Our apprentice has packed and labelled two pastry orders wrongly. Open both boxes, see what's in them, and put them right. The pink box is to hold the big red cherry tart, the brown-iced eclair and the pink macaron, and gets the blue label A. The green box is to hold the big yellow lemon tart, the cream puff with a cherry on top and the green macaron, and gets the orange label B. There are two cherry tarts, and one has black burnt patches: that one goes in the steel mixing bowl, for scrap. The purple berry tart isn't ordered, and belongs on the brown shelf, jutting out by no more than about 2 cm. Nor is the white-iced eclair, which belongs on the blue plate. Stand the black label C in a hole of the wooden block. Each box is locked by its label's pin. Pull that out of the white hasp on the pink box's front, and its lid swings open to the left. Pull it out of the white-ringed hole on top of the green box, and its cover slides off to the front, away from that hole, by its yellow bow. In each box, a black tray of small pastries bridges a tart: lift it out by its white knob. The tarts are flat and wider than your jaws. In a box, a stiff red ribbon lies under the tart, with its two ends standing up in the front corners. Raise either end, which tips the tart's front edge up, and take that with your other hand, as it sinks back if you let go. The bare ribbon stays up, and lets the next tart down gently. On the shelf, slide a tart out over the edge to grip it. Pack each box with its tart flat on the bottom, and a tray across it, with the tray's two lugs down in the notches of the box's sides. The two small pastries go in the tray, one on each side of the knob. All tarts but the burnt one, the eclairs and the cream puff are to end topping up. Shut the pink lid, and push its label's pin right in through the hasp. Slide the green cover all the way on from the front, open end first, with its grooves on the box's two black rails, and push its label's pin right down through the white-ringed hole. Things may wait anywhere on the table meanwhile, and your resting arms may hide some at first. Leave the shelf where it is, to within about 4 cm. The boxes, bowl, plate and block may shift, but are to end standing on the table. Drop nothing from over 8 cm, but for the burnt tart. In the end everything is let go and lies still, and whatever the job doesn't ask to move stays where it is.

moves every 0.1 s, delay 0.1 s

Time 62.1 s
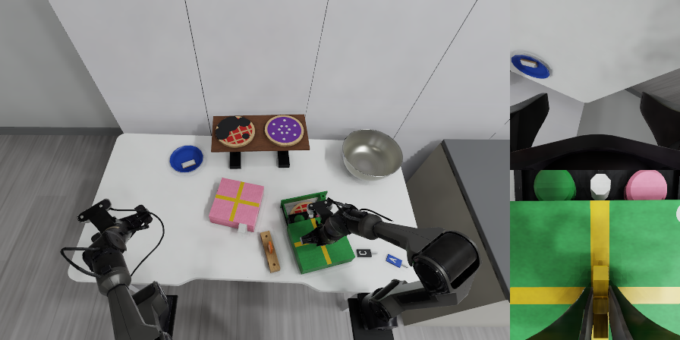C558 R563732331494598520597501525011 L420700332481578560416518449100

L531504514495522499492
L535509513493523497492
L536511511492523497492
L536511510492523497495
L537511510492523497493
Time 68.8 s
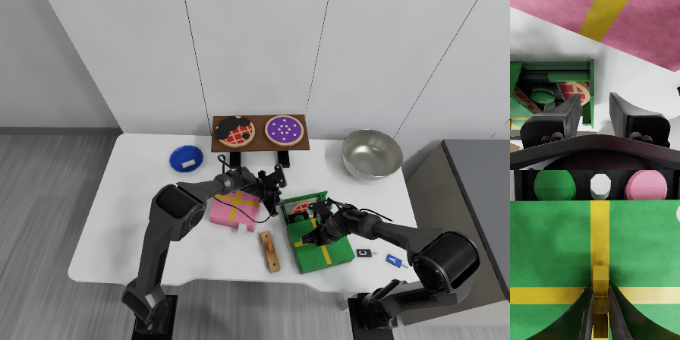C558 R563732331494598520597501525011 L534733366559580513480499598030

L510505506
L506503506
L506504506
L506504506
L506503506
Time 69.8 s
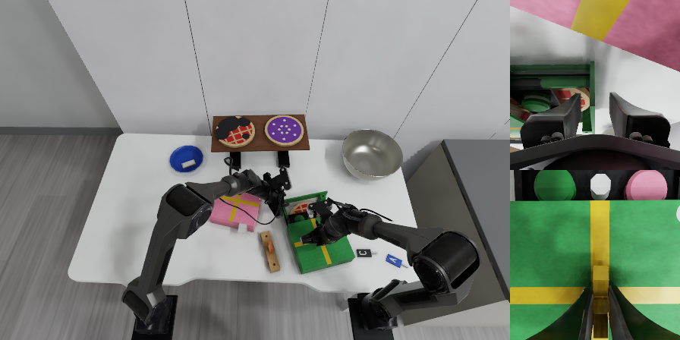C558 R563732331494598520597501525011 L537737366559580513481498598028

L499501499500500500492
L499501499499500500485
L499501499500500500486
L499501499500500500489
L499501500500500500493
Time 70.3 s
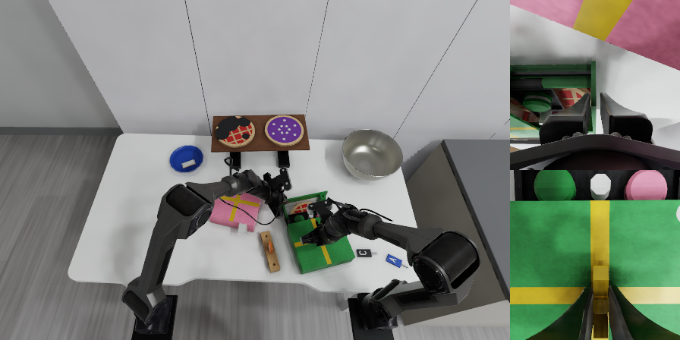C558 R563732331494598520597501525011 L538737366559580513481499598005

L499501501500499500495
hold
hold
L499501501500499500514
L499501501500499500496
L499501501500500500493
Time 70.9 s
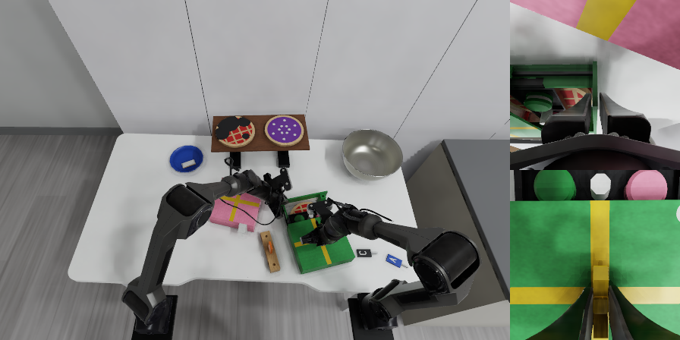C558 R563732331494598520597501525011 L538737366559580512481499598005

hold
hold
R503500494499499499490 L496498512501499500500
R507500489499499498491 L494496524
R508500487 L494496529
R507501486499500498490 L490496534503498500496
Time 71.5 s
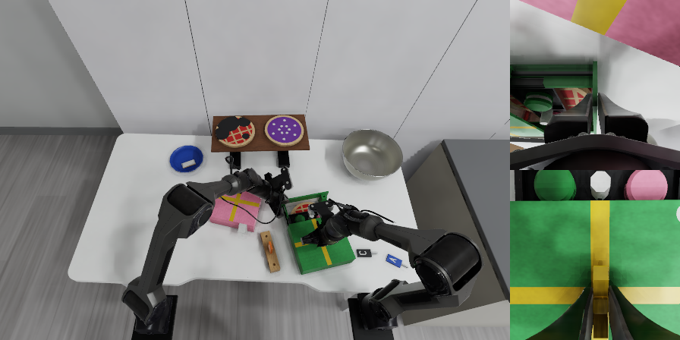C558 R563731330493598521597502522011 L539737367559580508484502599005

R507503485498498497490 L486497539504496500514
R508504483498497496491 L482497545505494500496
R508504484497496496491 L481497545506493500493
R509504482496495495491 L478497548507491501495
R510505481496493494491 L475498551508490501500
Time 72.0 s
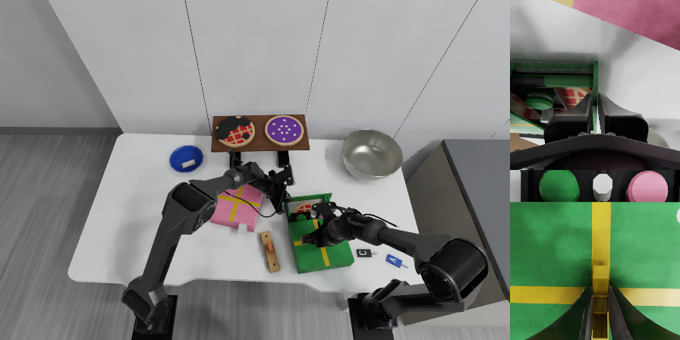C558 R562730329492597524598504517011 L541736367561579501491506599005

R511506480496493494491 L474497553508489501500
R511506480496493493490 L473498555509488501514
R512507480495492493490 L473498556510487501496
R510507482495492494490 L473499552510487502493
R508507484495492494490 L474500550510487502495
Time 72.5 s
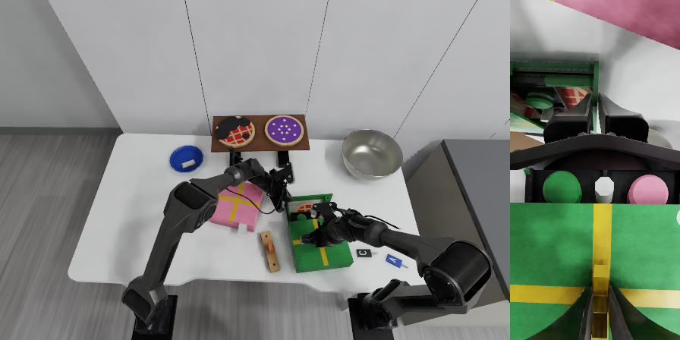C558 R561729329491596525599506516011 L541736368561579497493509599005

R507508485495492494490 L475501549510487502500
R507508484495492494490 L475501549510487502500
R508509483495492494490 L474501549510487502514
R509509483494492494490 L474501549510487502496
R509509483494492494490 L475501548510487502493
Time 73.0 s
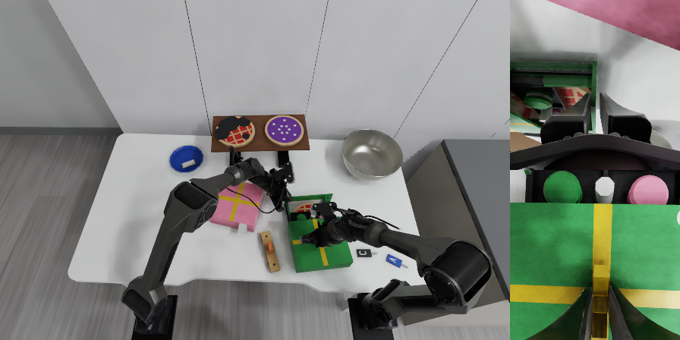C558 R561729329490596526599506516011 L541736368561579496493510599006

R509509483494493494490 L476500548511487502495
R509509482494493493490 L475500549511487502495
R509509483494493493490 L475501549511487502495
R509509483494493493490 L475501549511487502495
R509509482494493493490 L475500549511487502495
R509509482494493493490 L475500549511487502495
R509509482494493493490 L475500549511487501495
R509509482494493494490 L475501549511487501495
R509509482494493494490 L475501549511487502495
R500500500500500500490 L500500500500500500495
hold
L497501506
R501501498 L497501506
R502501497 L497501506501499500525
R501501498 L497501506501499500525
L497500506501499500517
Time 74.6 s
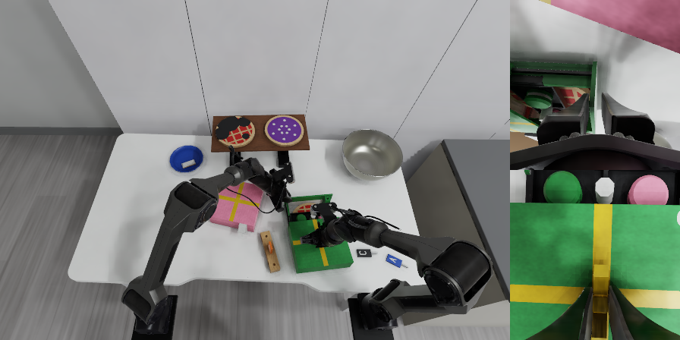C558 R562730328492597524599505516011 L540737368561580496493510599027

R497498503 L498499505
R497498503 L499498505
R497498503 L499498505
R497498503 L499498505
R497498503 L499498505
R497498503 L499498505
R497498503 L499498505
R497498503 L499498505
R497498503 L499498504
R497498503 L500498503
R498498503 L500499503
R498499502 L500499503
R499499502 L500498502
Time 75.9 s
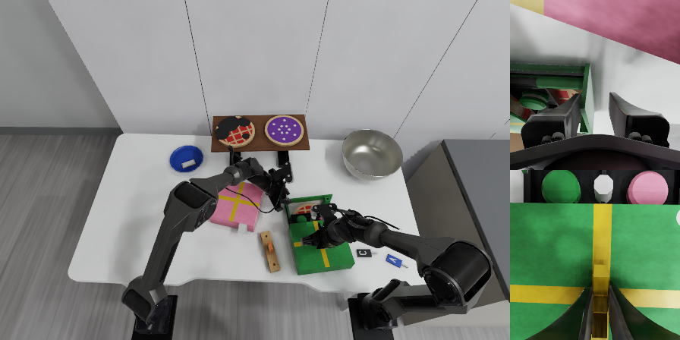C558 R562730328491597524599505516011 L540737369561580497493509599029

R499499502 L500498502
L500499502
R499499502
L500498502
L500499502
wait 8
L492488502501499500500
L483475504
L483475504
R501501508 L480473502
R502502517 L477473499
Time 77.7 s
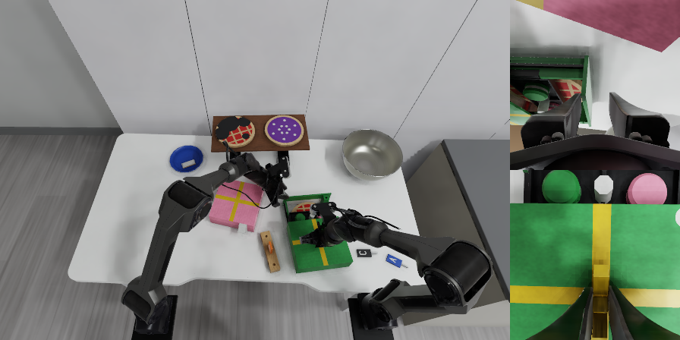C558 R561730330490596525598506517011 L535729372561579500492506599029

R502501524499500498491 L475472496
R502501525498501498491 L475471494
R502501525498501498491 L484485491
R502501524498501498491 L493498488497501501500
R502501516 L498505489497501501500
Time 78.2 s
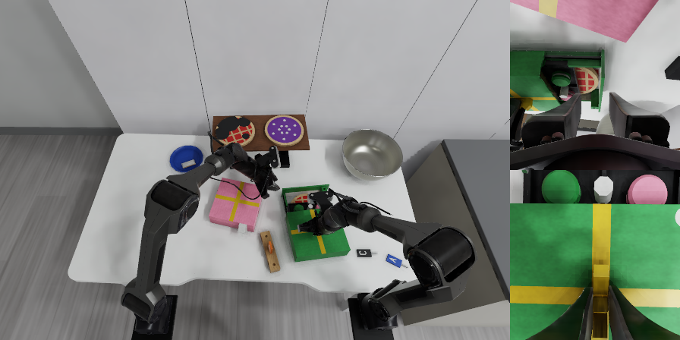C558 R560730341491597525599505517011 L528721373561579501490506599029

R502502514 L500504490497502501500
R502502513 L502502492
R502502513 L502501493
R502501509 L501501493
R502504504501501499491 L502501493
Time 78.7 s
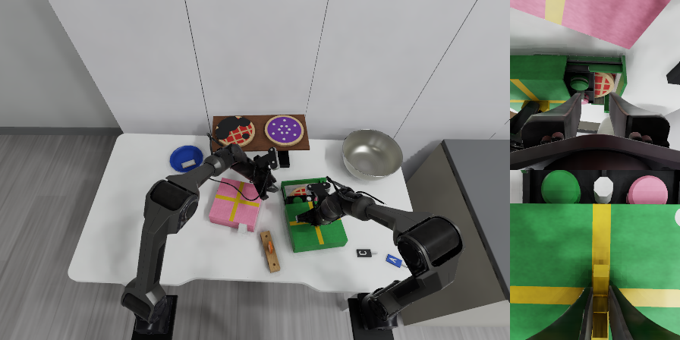C558 R560730347491597524599505516011 L528722372561579500490507599029

R502507500502502499491 L502501493
R502510500503502499491 L502501493
R502510499503502499491 L502501493
R500506500 L502501493
R499503501501502500491 L501501493
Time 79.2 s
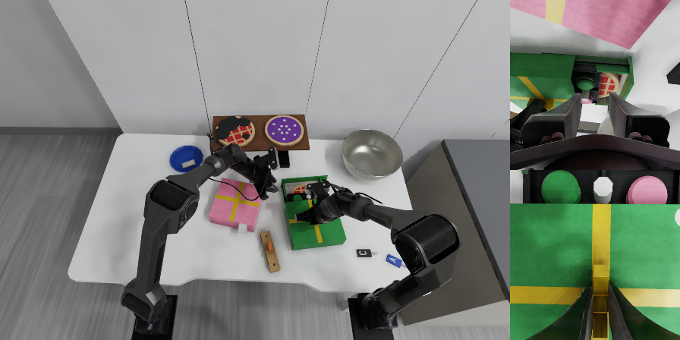C558 R559732348492595529599504515011 L528722372561579500491507599029

R500503500 L501501494
R500503499 L500501496
R501503499 L500501497
R501503499 L500501497
R501503499 L500501498
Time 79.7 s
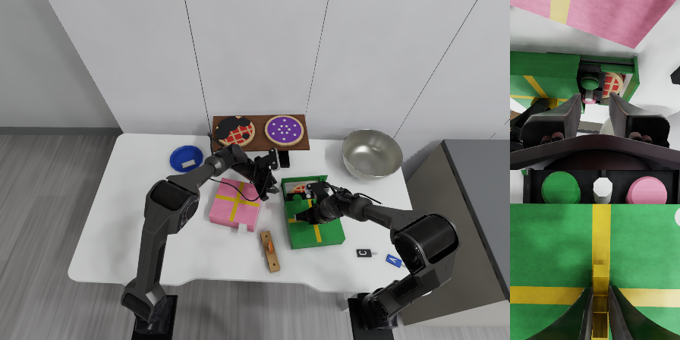C558 R559732348492595529599504514011 L528722371561579499492508599029

R501503499 L500501498
R501503499
R501502499
R501502498
R501502498
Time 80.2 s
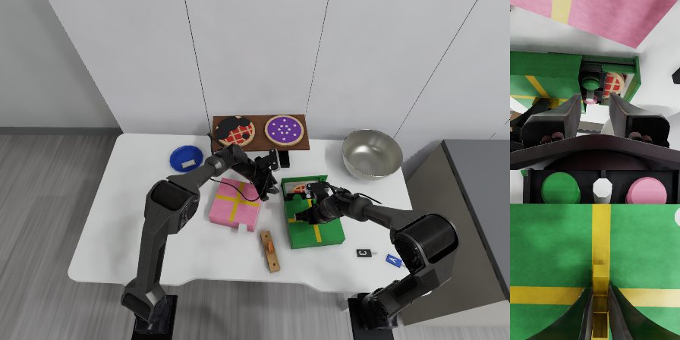C558 R559732348492595530599504514011 L528722371561579498492508599029

R501502498
R501502498
R501502498
R501502498
R501502498
R504505493498501497491
R507507487497502494491
R505504484499502495491
R504501483500501498491
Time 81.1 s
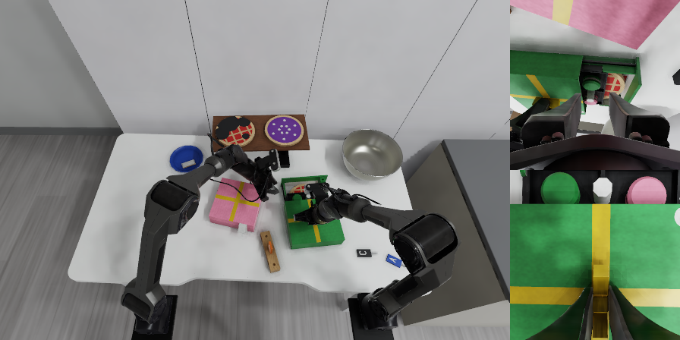C558 R559732348494595531599502512011 L528722371561580498492508599029

R506501478
R507501476
R507501472
R507501469
R509502468498501497491
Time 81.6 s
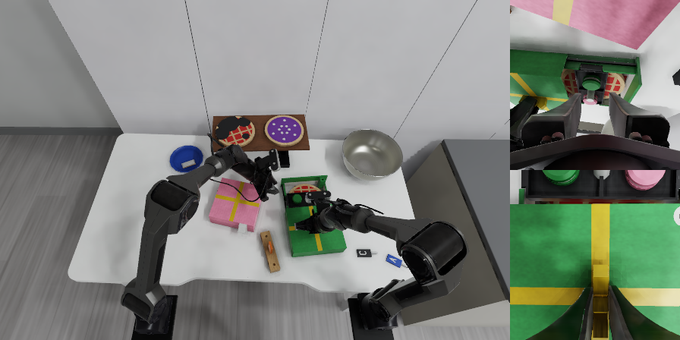C558 R560732339494595532599502512010 L528722371561580498492508599029

R510502470498501497491
R510501475498501497491
R510501478498501497491
R510501481498501496491
R510500483498500496491
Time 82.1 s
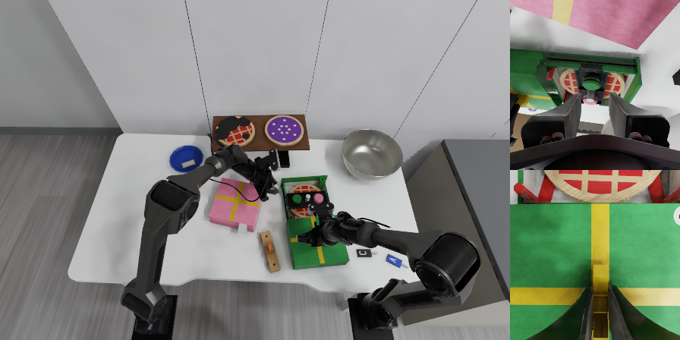C558 R560732331494595531599503511010 L528722371561580498492508599029

R510500485498500496491
R510500486499500496491
R510501489499501496491
R507501493499501497491
R504500497498501498491
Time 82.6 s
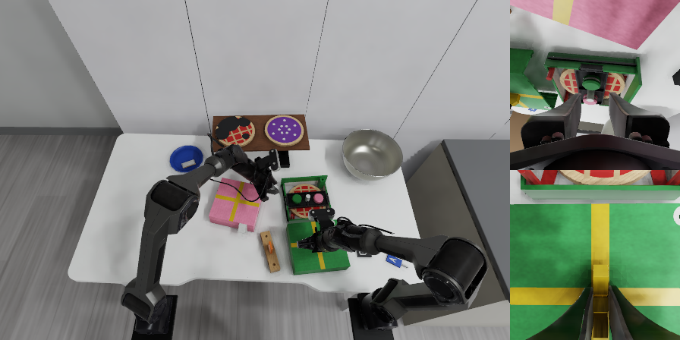C558 R560732327494595532599503511010 L528722371561580498492508599029

R503500498
R504500498
R505500498
R506501497498501497491
R507501497498500497491
